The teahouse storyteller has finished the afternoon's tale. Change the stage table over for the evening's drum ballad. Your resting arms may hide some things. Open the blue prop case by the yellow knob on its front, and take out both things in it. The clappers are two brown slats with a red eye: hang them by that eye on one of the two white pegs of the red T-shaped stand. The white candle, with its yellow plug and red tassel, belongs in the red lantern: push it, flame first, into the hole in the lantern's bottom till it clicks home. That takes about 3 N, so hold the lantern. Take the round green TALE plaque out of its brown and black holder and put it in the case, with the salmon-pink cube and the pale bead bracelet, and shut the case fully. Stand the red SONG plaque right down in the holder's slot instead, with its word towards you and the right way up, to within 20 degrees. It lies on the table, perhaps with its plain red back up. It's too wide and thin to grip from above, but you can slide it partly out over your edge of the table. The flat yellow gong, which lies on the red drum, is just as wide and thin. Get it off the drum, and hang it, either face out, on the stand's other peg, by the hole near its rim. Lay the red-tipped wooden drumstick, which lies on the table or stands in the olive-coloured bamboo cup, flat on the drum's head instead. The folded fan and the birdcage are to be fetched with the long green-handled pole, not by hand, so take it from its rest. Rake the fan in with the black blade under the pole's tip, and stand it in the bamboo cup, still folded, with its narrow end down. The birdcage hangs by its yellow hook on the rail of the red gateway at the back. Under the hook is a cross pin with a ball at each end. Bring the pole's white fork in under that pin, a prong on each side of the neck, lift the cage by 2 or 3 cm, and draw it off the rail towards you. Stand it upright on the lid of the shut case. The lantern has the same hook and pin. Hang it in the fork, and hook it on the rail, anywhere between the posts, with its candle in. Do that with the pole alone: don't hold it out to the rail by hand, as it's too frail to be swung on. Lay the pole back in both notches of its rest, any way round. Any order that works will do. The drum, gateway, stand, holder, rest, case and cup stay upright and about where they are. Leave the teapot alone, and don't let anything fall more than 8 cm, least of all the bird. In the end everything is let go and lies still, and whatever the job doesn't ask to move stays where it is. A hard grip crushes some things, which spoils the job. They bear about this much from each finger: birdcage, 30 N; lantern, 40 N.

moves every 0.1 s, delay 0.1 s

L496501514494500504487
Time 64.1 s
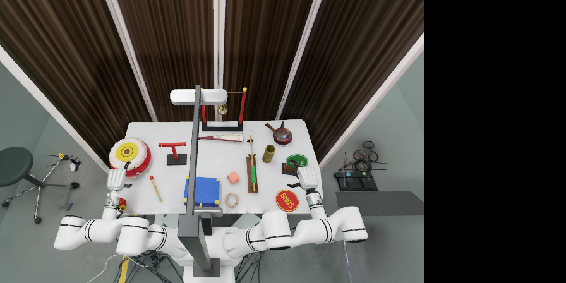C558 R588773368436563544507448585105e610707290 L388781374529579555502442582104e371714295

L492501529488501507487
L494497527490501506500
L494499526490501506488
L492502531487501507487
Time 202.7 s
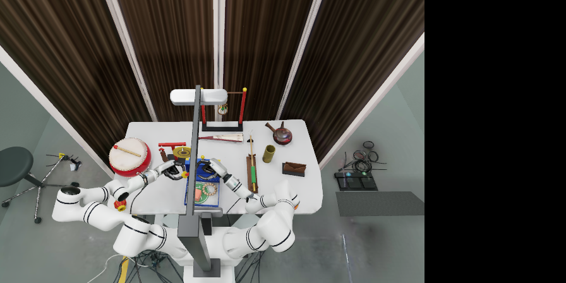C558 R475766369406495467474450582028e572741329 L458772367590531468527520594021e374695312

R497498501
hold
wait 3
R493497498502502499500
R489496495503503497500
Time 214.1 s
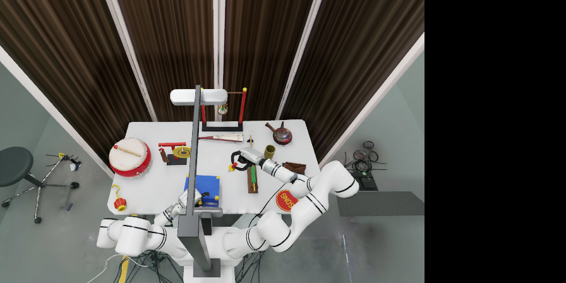C558 R519752370419549469455481587016e595677318 L483804346565575510562439550050e392748299

L502513496506503501500
L503513495506503501500
L502505497504502501500
L502504498503501501500
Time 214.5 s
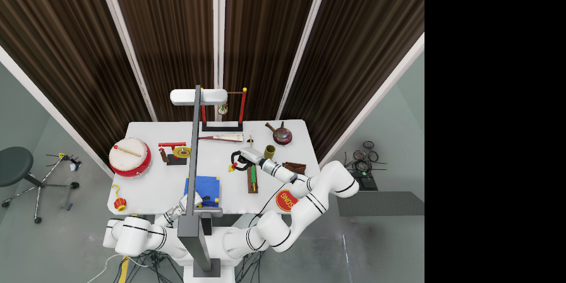C558 R519752370419549469455481587016e595677318 L483808344564576513565437543050e397751300

L501506498503501501500
L502506497503501500500
L502505498503502500500
L502506498503502501500
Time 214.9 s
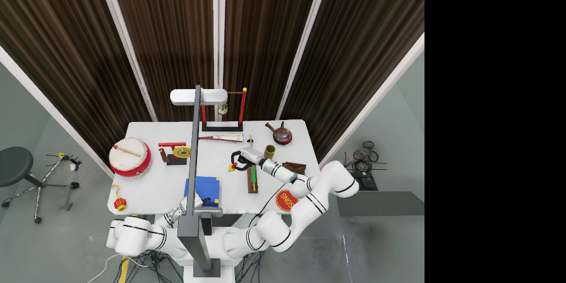C558 R519752370419549469455481587016e595677318 L483811343563576516567436539050e400753299

L501506498504501501500
L501503498
L502500499
hold
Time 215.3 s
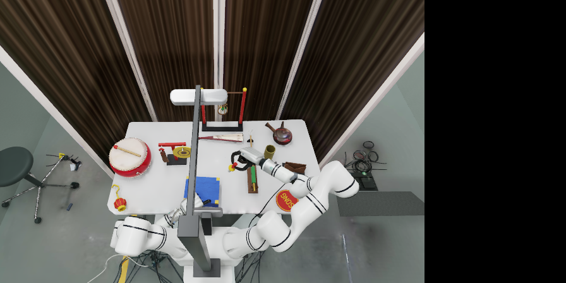C558 R519752370419549469455481587016e595677318 L483813343563576518568436536050e401755299

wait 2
L486499494
L472498488
L474500491
L475496498498500504513
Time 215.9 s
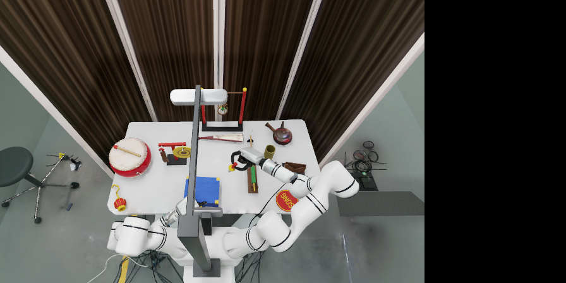C558 R519752370419549469455481587016e595677318 L476812340563576518567436536050e396751298

L470491501495501508513
L463491504494500511507
L465491505494500511513
L465490506494500510513
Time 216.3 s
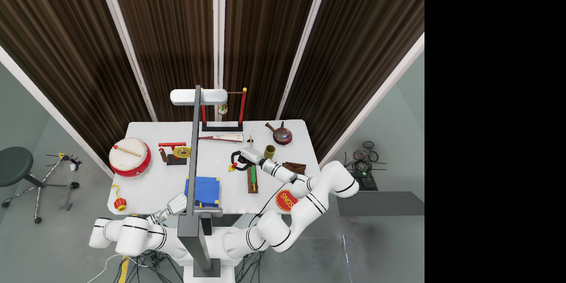C558 R519752370419549469455481587016e595677318 L464808340553584511575447541063e384740299

L464489507495500510508
L478493505497500506500
L478493505497500506513
L472490505495501508512
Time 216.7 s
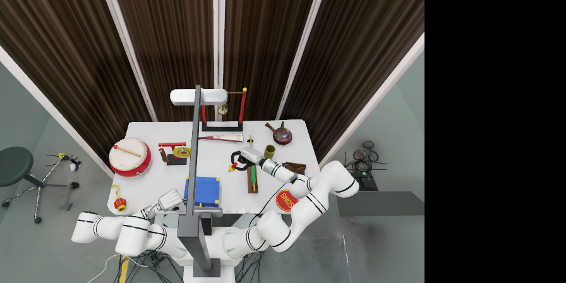C558 R519752370419549469455481587016e595677318 L453804342544589505580458544072e376726301

L464489508495500510507
L478493505497500506500
L478495504497501506500e497475510
L471493504495501509500
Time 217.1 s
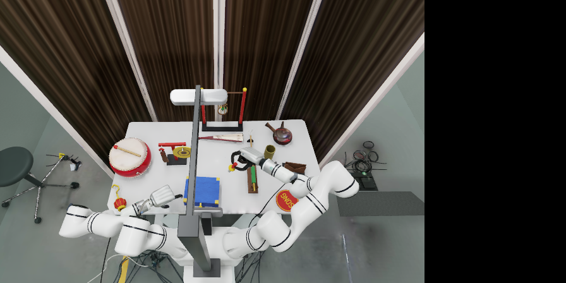C558 R519752370419549469455481587016e595677318 L442801344535594499584469545075e372713304

L464491508495500511500
L478495505497500506500
L478497505497500506500
L471497505495501509500
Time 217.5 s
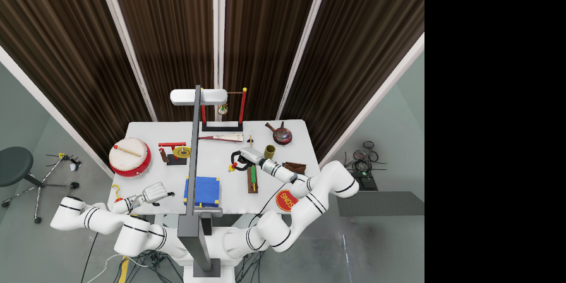C558 R519752370419549469455481587016e595677318 L430799346525597493586482547075e372702308

L464496508495501511500
L478497505497501507500
L477499505497501507500
L470501505495500508500
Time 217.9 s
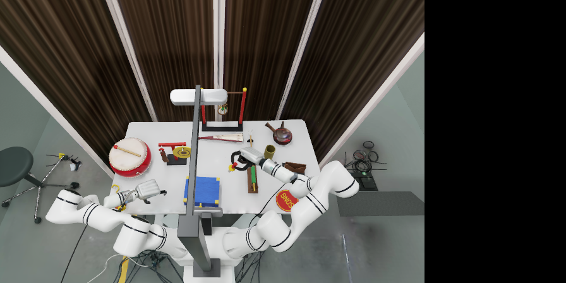C558 R519752370419549469455481587016e595677318 L419798347513598486588495548075e373694311

L463501508495500510500
L479500504497501506500
L479501505497501507500
L471504505495501509500
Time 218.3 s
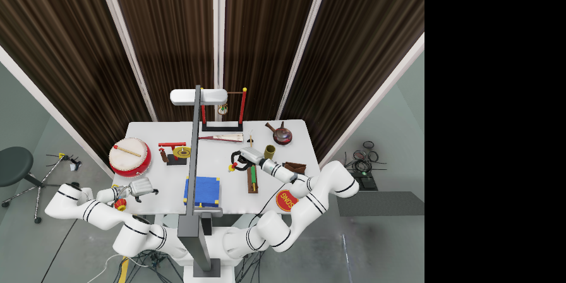C558 R519752370419549469455481587016e595677318 L408799349503598479588508548075e375690314

L463505508495501511500
L479503504497501506500
L480503505497501506500
L472506505495501508500
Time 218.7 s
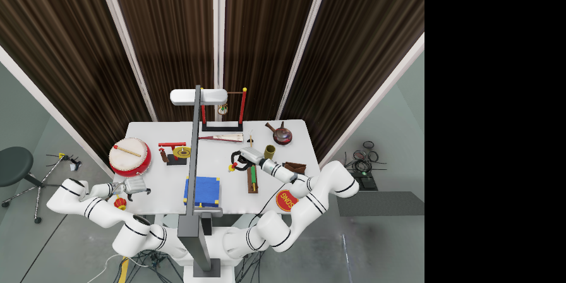C558 R519752370419549469455481587016e595677318 L396800351492596472586521547075e377689317

L466507507495501510500
L481504504497501506500
L481504504497501506500
L475506505496501507500
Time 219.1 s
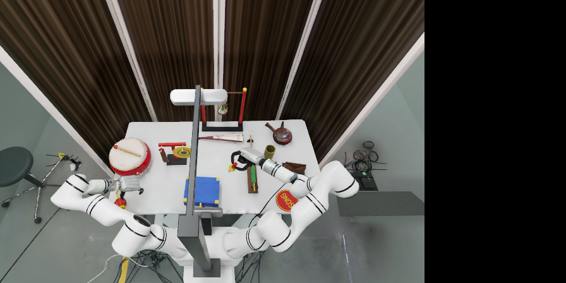C558 R519752370419549469455481587016e595677318 L385803353481592467583533545075e379691321

L474506506496501507500
L482505504496501505500
L490503502498501503500
L494505500499501502500
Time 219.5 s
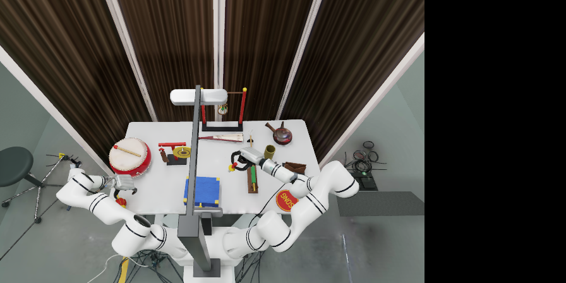C558 R519752370419549469455481587016e595677318 L376805355474589463580542542075e380694324

L493507498
L493507498499500501500
L494506497
L496506498499500501500
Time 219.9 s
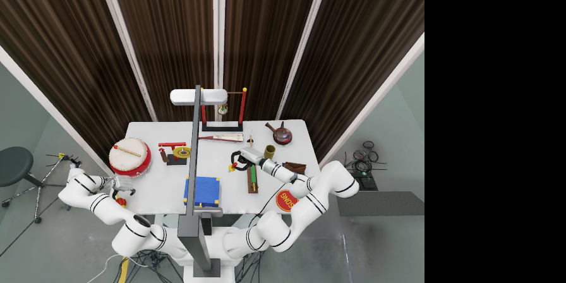C558 R519752370419549469455481587016e595677318 L373807355472588462580544542075e380697324

L496506497
L495505498
L495505498499500501500
L498503498
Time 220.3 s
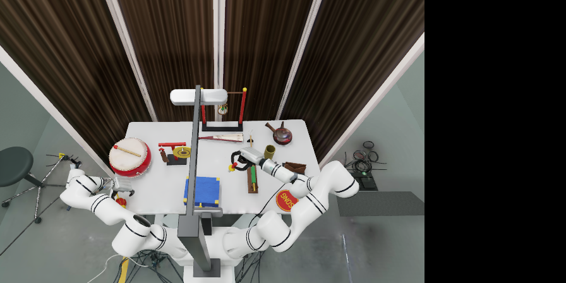C558 R519752370419549469455481587016e595677318 L371810354471587461579545541075e380699324

hold
hold
hold
L498506498
L496513495
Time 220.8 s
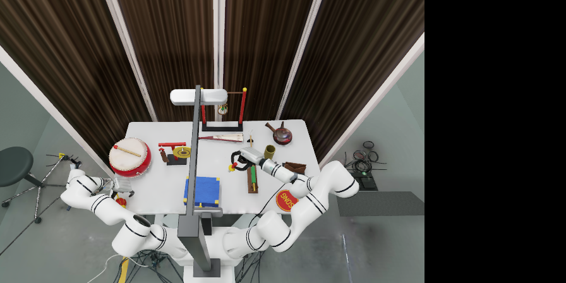C558 R519752370419549469455481587016e595677318 L371810354470587461579546541075e380701324

L496516492
L496515492
L496515493
L496516493
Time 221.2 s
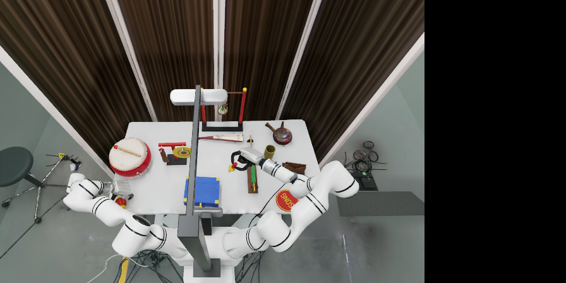C558 R519752370419549469455481587016e595677318 L368817350470587461579546541075e380707323

L499510496500500500460
L501503498500500500460
L501500500501500500460
L501500500500500500460
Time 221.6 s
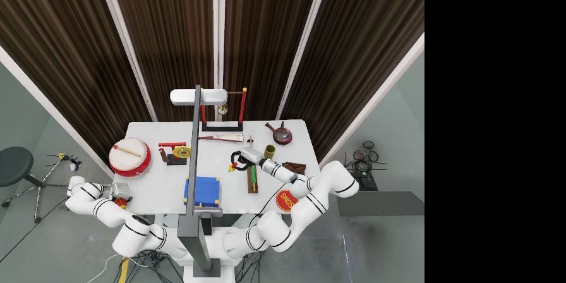C558 R519752370419549469455481587016e595677318 L368819349469587461579546541062e379710322

L501500500500499499460
L501500500500500499460
L500488499
L500475500
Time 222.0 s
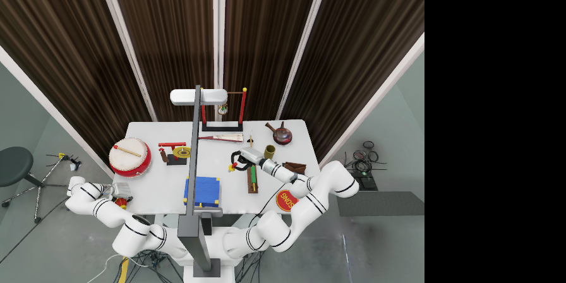C558 R519752370419549469455481587016e595677318 L369818349471587460579545541062e379709322

L497468503
L498469503
L498482501
L498494502
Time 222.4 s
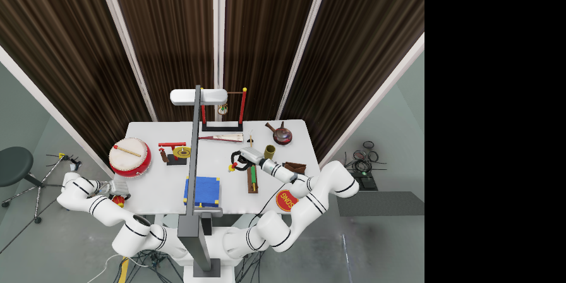C558 R519752370419549469455481587016e595677318 L368807349471587461579545541062e379698322

hold
hold
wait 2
R497505498505499498490 L510491493502501498490
R495509496510498497490 L520482486503502496490
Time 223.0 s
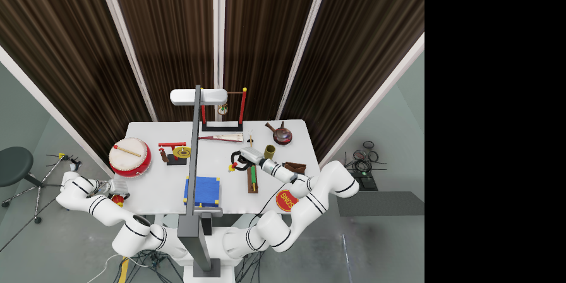C558 R519753370421553470453479586016e596678318 L370806348471588462580544540062e379695321

R493509493510498498490 L522478485503500496490
R496505495506499499490 L512486491502499498490
R495505496506499500490 L515487494502500497490
R494508495511498498490 L524484493503501496490
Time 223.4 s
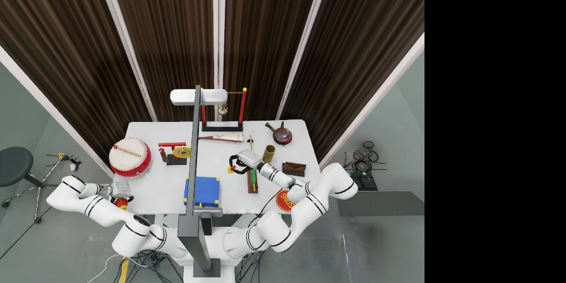C558 R517756368423559474450471582016e598683318 L377800343475590465583539540062e378686318

R493510493511498498490 L529481491503501495490
R495506495506499499490 L515488495502500498490
R495506495506499499490 L517491500503500497490
R494508495510498498490 L527490503504501494490
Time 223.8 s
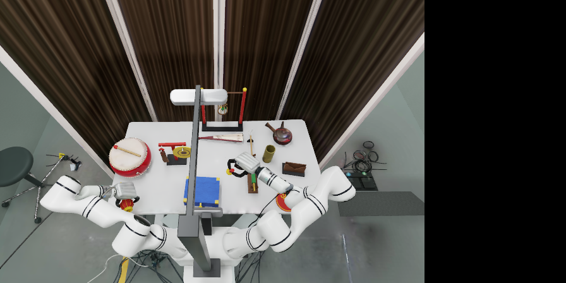C558 R516760366427566483447461575016e600691319 L388794341479593469586532540062e379679314

R493509493511497498490 L534489503504502492490
R496506495507498499490 L520493502503501496490
R496507495506499499490 L521494504503501495490
R495510495510499497490 L527494507504501493490
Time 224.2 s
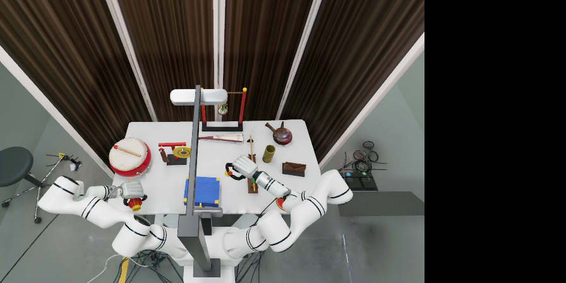C558 R514763365430571490443453567016e601698319 L399790342487596474589523539062e379677313

R493511492511498497490 L535492508505502491490
R496507494506498499490 L522495504503501495490
R496507495506498499490 L522496506503501495490
R495509495511498497490 L528496509504502494490
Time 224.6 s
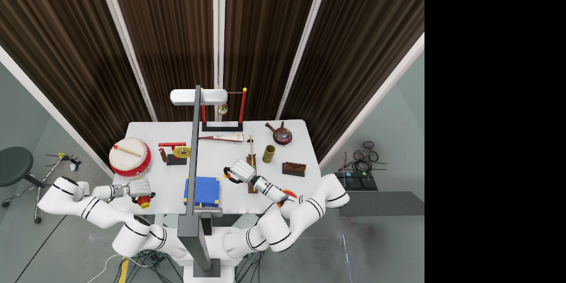C558 R512766363433574498439447559016e601705318 L410788344495598480592512537062e378678313

R493511492511498497490 L535495510504502493490
R496507495506499499490 L522497507503501495490
R496507495506498499490 L522496508503501495490
R495509494510498497490 L529495509504502494490
